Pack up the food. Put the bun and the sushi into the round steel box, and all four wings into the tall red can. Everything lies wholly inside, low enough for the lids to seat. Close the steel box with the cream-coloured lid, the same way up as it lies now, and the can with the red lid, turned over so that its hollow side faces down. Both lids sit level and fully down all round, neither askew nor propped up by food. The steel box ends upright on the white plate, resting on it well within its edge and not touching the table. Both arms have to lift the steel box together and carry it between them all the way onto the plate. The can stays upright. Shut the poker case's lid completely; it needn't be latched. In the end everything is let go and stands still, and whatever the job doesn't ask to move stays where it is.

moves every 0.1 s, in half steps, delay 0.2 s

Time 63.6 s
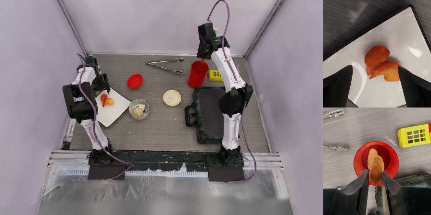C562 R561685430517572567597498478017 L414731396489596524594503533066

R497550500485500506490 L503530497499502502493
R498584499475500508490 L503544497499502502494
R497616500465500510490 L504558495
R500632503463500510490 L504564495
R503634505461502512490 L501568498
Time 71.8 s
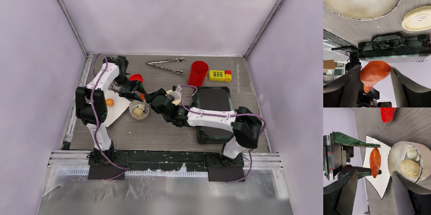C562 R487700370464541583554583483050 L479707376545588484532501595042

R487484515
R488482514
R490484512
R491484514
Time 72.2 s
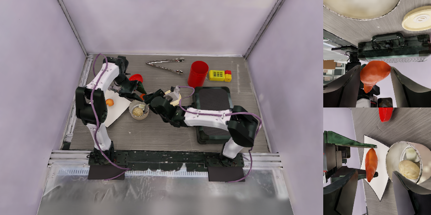C562 R486703370464541583554582483050 L479707376545588484532501595042

R492488512
R495494509
R497502503
R497504500
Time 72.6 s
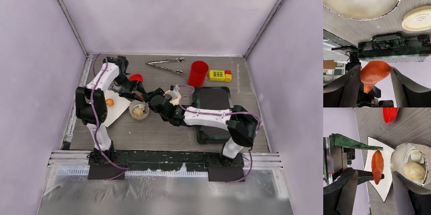C562 R485701372464540584552584483050 L479707376545588484532501595042

R497502497
hold
hold
hold
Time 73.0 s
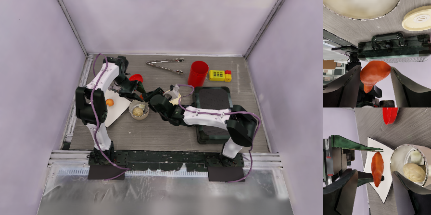C562 R485701372464540584553583483050 L479707376545588484532501595042

hold
R500500500498500499460
R500500500498500499460
R501500498498500499467
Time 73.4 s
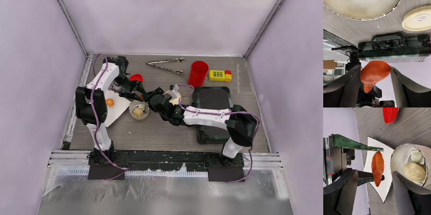C562 R484701372463540584553583483045 L479707376545588484532501595042

R498496499500500503492
R498496499500500503493
R498496499500500503493
L498502499500500500516
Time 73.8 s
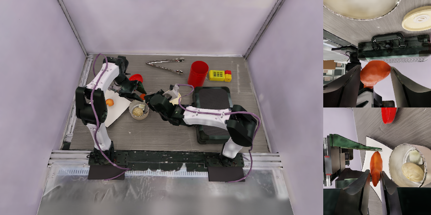C562 R485701372464541584554583483014 L479707376544588484532501595042

L500502500500500500516
L500500500500500500515
hold
hold
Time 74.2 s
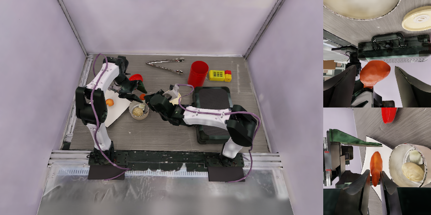C562 R485701372463541584554583483014 L479707376544588484532501595056

hold
hold
R516488490 L478486508
R531478479 L457472514
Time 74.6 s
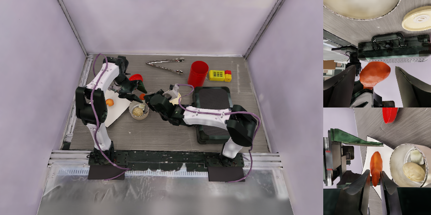C562 R484701372463540584553583483014 L479707376544588484532501595057

R553470484498502496490 L435478521510528501500
R574468489496502489490 L417494524520554501500
R600482524492500472490 L413520516526582504500
R618504555488498456490 L418536504529598503500
R632516580485496440490 L422540499533606504500
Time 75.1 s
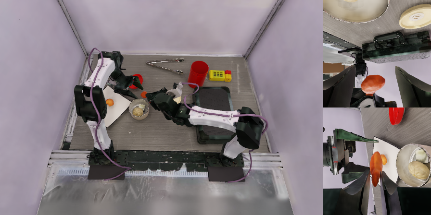C562 R489693371462538584550585484014 L472704380543589485543494590057

R629510583483492436490 L421538501536610504500
R621500574482486435490 L417536506539610504500
R619506569479482435490 L414536511539612504500
R619518569476482432490 L412540515539612504517
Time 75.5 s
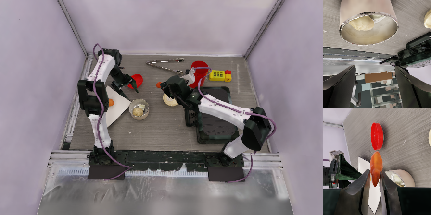C562 R508690387475548584564574477014 L463710381533592480580484558057

R618534571473482430490 L412542520540612502517
R618538568471482429490 L413544526543612502512
R618532568470482430490 L413548526541610504500
R621524568472482431490 L414550524541610504500
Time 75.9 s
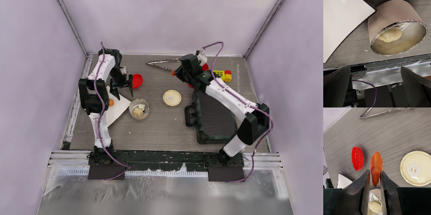C562 R526685403487557581579555474014 L453716381523596482597479508074

R622520569472482434490 L415540530544612503500
R622522566470484436490 L415530536550612500500
R620522565470484436490 L415522541552612500500
R599524547471486444490 L419522544554612501500
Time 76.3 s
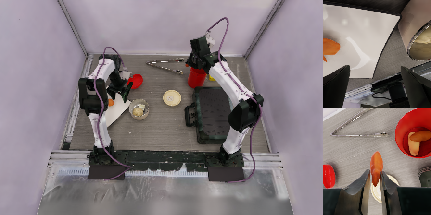C562 R544682419501564577591531473014 L443725382515598485588480456074

R582526530473488451490 L420524545554612501500
R556528502476490464490 L431522544548600502500
R534526487481492473490 L440516543543588502500
R521524478483494480490 L458502540534560503500
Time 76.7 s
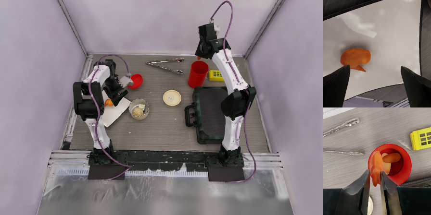C562 R558681431512568573596511475014 L432731383513599497554490417074

R515520482486496486490 L476494532526538501500
R514516486489498488490 L485488524518520500500
R512516489491500489490 L490486515513510500500
R512516492492500491490 L491486508510504501500
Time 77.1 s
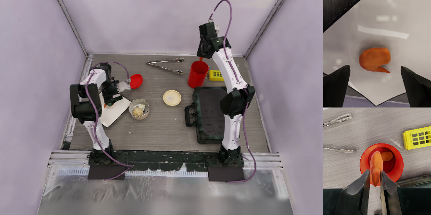C562 R560682430513570570597504477014 L427734387513599504528500404074

R510514495494500492490 L492486504508502499500
R504508498 L492488504507500498500
L493492502
hold
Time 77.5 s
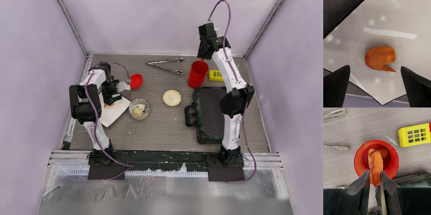C562 R562684429516572567597499478014 L426733388513599507524504403074

R499496502 L504504498
R497496500 L507504498
R497496500 L505502497
R497496500 L504502498
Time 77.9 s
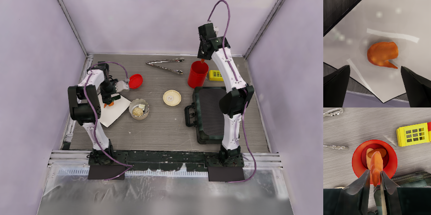C562 R562685429517572567597498478014 L425732389513599509525506403074

R499496502
hold
hold
hold
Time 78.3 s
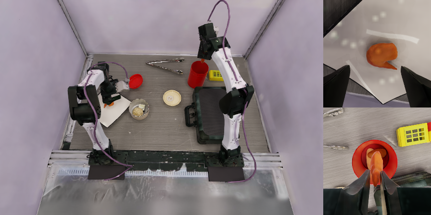C562 R562684429517572567597498478014 L425733389514599509525505403074

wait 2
R497526500492500504490 L499514492497494500494
R496552499485500506490 L499530483496490499494
R496588499475500508490 L497542485497490500495
R494616498465500510490 L498544493500492500500
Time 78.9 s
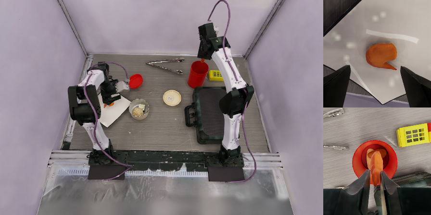C562 R562685429517572567597498478014 L425734388514599508525505403071

R497630500461502512490 L498544506503494500500
R500634503460502513490 L497544510
R504616508466502513490 L497536510
R504594511476502513490 L498530506
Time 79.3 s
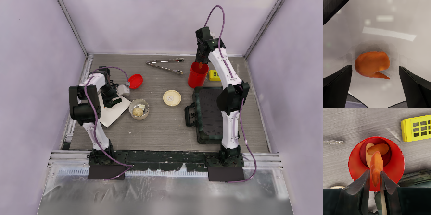C562 R561699431516581557598496478014 L426739385514599508528504404068

R502568510483500511490 L496522505
R499554507488500511490 L499518502
R497544510492500509490 L498518499496496499500
R497542510495500506490 L497518497494496500500
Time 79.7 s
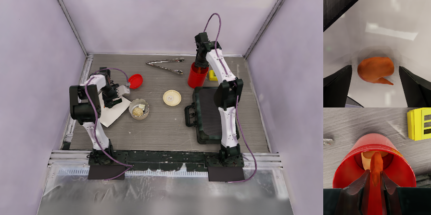C562 R563714433514588546597496478014 L426741387514599510528506404068

R497530510498500506490 L498516496
R497520510499500507490 L497508497
R498512506500500506490 L497508497
R499510504500500506490 L498506499
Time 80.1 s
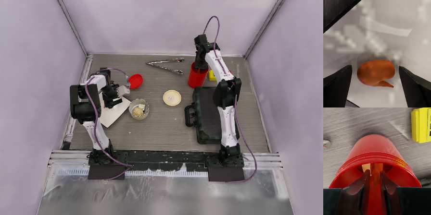C562 R563719434513589544597496478014 L426742387514599509529505404068

R499510504 L498508499
R499512502 L498506499
R500512497 L498506499
R500512497 L498506499
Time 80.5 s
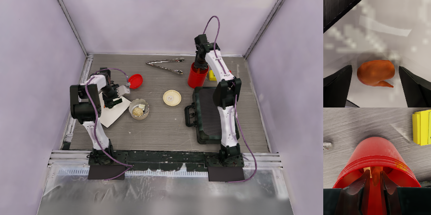C562 R563718435512588545598498478014 L426742387514599509529505404068

R498508496 L498506499
L498506499
L498506499
L498506499
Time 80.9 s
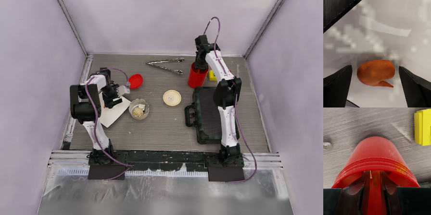C562 R563720435511589544598499478014 L426742387514599509529505405068

L498506499
R500500500500500500514 L498506499497500500464
R500500500500500500509 L498506499497500500464
R500500500500502500508 L497506500500502500474
L499502502500502500481
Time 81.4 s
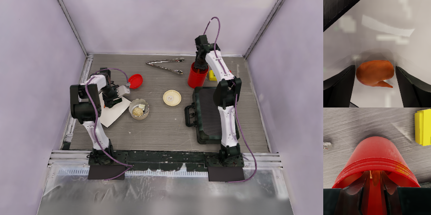C562 R563720435511589544598499478019 L426743386514599509530504405055

L499502502500502500481
L497502500500502500481
hold
R498474493504500498500 L499478502
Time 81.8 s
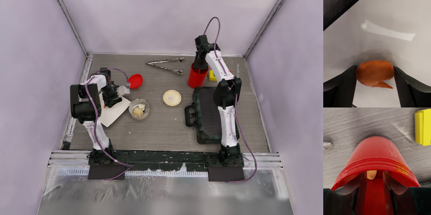C562 R563720435511589544597499478023 L426743386514599508530504405052

R498448487507500498500 L499452502
R495408478514500496500 L516426506502490491490
R495366469521500494500 L532402514506482484490
R485332456529500493500 L576396528508458462490
R473316448535500493500 L612396535508440444490
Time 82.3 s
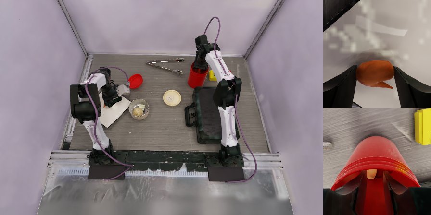C562 R563718434511589545597499477023 L426740387515599507531502405052

R438356434546502495500 L643394542503428429490
R406408423552504497500 L661392545497424419490
R381456418559506498500 L675388551488428412490
R362454443574506505500 L677390550478430405490
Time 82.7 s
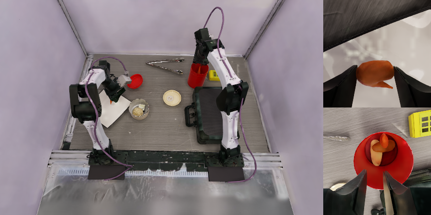C562 R557698426513581558598500479023 L438732391533593513555492417052

R361446463584510509500 L681388556466440403490
R368438470588514514500 L682394557458448401490
R372430468589516515528 L683394556444460403490
R376428461590518518528 L682388551438470403490
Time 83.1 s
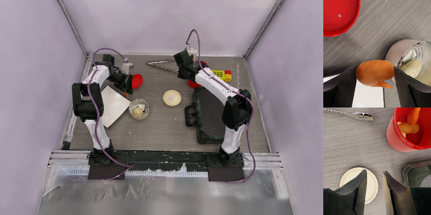C562 R535702411511565575599501484023 L460723398561577519570458442052

R378426455587518518520 L679378552431484408490
R384424452585518520500 L673374547427494412490
R409434462571520518500 L648378536436504427490
R434458470556520511500 L621388521444508439490
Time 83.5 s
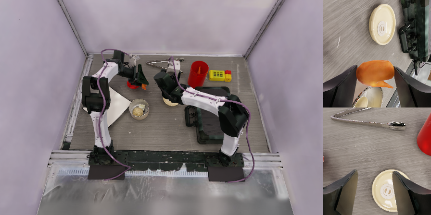C562 R512699402508535594599510488050 L484716407585552512553419475052

R473472485535518506500 L576402506467508459490
R500472494523516504500 L543414502485506471490
R511474499512512502500 L523424498500506482490
R511484499507508498500 L517434499509506486490
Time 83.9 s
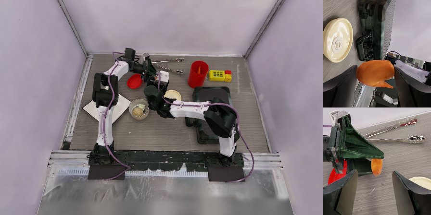C562 R499695397510510599597520488050 L500709411595531501531405503052

R508496496502504494500 L515440497512506489490
R507498495501502493500 L514444499513506490490
R504504495500502494500 L513448498512506492490
R501506496 L511456493511506493490
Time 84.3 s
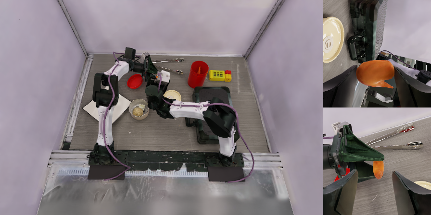C562 R500692398514506599596523485050 L501707412596527500527404506052

R498504496 L506468492508504496490
R497504497 L504478493506502500490
R497504497 L500482497
R497504497 L498486499
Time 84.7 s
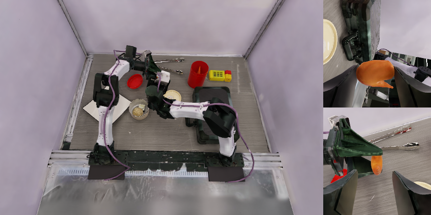C562 R501692397515505599597521484050 L503703412597524498524403503052

L498494499
hold
L497508500
L497508500
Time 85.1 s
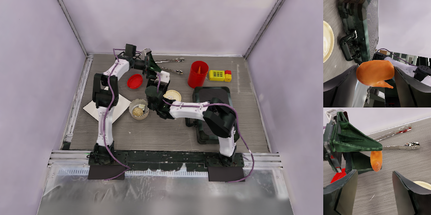C562 R500692397515505599597521484050 L503700411597524499524403500052

L499508502
L499506502
L499506504
L499506504
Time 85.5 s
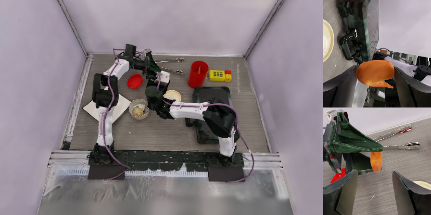C562 R500692397515505599597521484050 L503700411597524498524403501052

L499506504
L500506503
L500506503
L500506503
R502514501510486498500 L500506503
R505524504518472497500 L500506503
R502526513523466498500 L499506502
R495502527526466504500 L499504502
R487476544524476512500 L499504502
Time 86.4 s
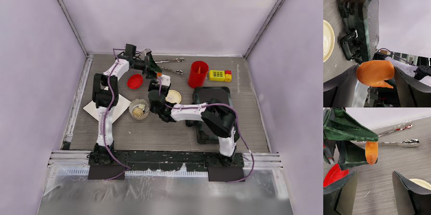C562 R502699395509505599598516490050 L503700411597524499524403500052

R486470548519484511500 L499504502
R484474547514490509500 L499504502
R485478545512494508500
R485468537511496509500
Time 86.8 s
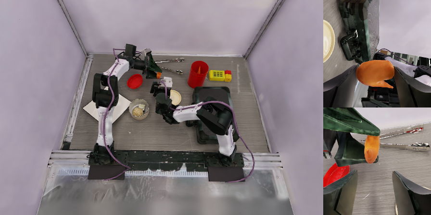C562 R502704400499500600599516501050 L503700411597525499525403500052

R488460527512496510500
R492456519511496509500
R491456516511498509500
R493456515511498509500
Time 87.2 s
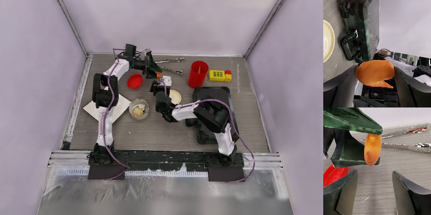C562 R501706403497499600599516503050 L503700411597525499525403500052

R494456516511498509500
R497462513509498508500
R499474510506500505500
R499486504
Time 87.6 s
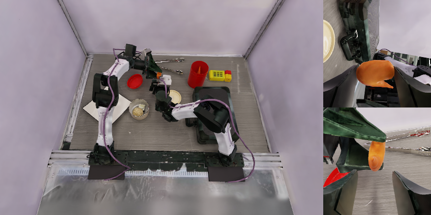C562 R500703404496497600598518504050 L503700411597525499525403500052

R497492500
hold
hold
hold
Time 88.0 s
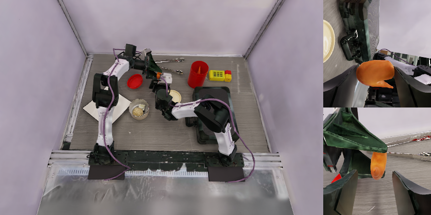C562 R500700406496494600598520505050 L503700411597525499525403500052

R500502497500500500460
R501502498500500500460
R501502498500500500468
R500502500500500500489
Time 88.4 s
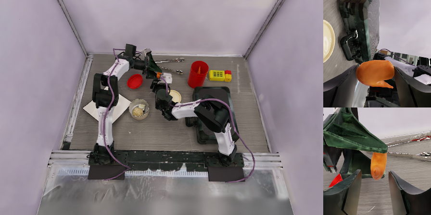C562 R500700406497494600598520504028 L503700411597525499525403500052

R498502499500498500490
R500500500500500500490
L500502500500500500516
L500502500500500500516
